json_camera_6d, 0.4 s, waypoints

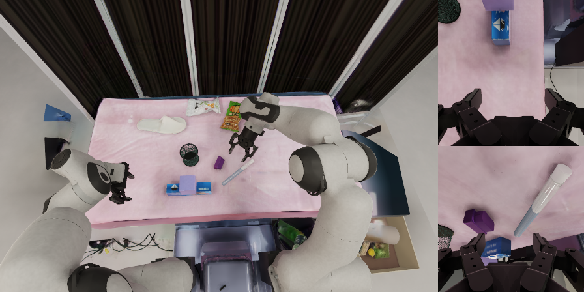R 89 47 1098, -43 82 39, 79 54 -27, 65. L -364 173 921, 26 42 87, 4 90 -44, 85. Camera 1087, 0 -44 -90
{"right": {"position": [0.089, 0.047, 1.098], "rotation": [0.434, -0.190, 0.881, 0.793, 0.545, -0.273], "gripper": 0.065}, "left": {"position": [-0.364, 0.173, 0.921], "rotation": [0.965, -0.152, -0.215, 0.043, 0.895, -0.443], "gripper": 0.085}}

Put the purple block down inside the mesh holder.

{"right": {"position": [0.021, 0.018, 1.122], "rotation": [0.241, -0.186, 0.952, 0.926, 0.338, -0.168], "gripper": 0.065}, "left": {"position": [-0.364, 0.173, 0.921], "rotation": [0.965, -0.154, -0.213, 0.045, 0.896, -0.443], "gripper": 0.085}}
